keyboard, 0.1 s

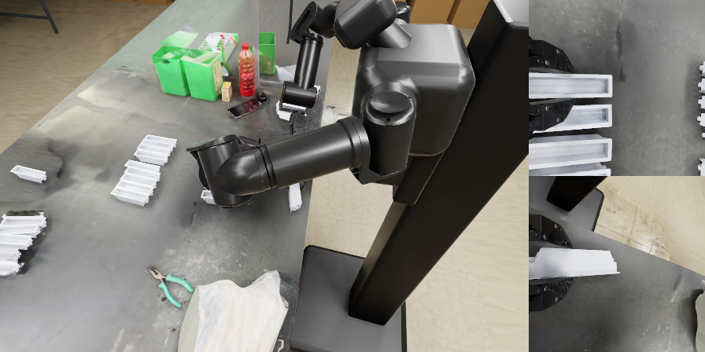R 107 874 748, -3 76 -64, -100 -6 -2, 38. L -154 852 700, -34 94 3, 10 0 99, 34. Camera 893, 0 73 68, 100 0 0

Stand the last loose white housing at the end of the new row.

R> s1 x7 L> z9
